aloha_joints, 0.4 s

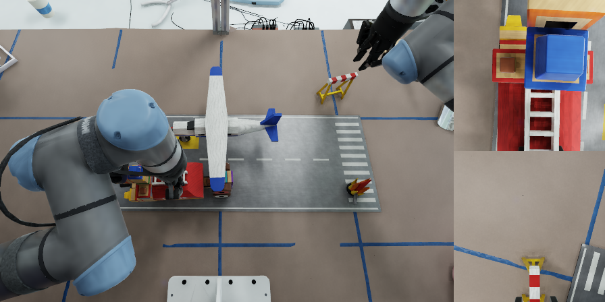R joints 65 -54 76 -89 129 110, 691 -414 163, 0 1 -100, -97 -24 0, 31. L joints -27 -128 -107 -79 -108 -163, 365 95 127, 0 0 -100, 100 5 0, 33. Camera 226 -18 691, 35 -1 -94, -1 -100 1
[-0.475, -2.232, -1.863, -1.376, -1.892, -2.853, 0.38, 1.137, -0.941, 1.332, -1.553, 2.248, 1.918, 0.35]

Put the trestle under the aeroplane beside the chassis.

[-0.478, -2.229, -1.864, -1.373, -1.894, -2.852, 0.00, 1.106, -0.949, 1.234, -1.424, 2.235, 1.953, 0.36]
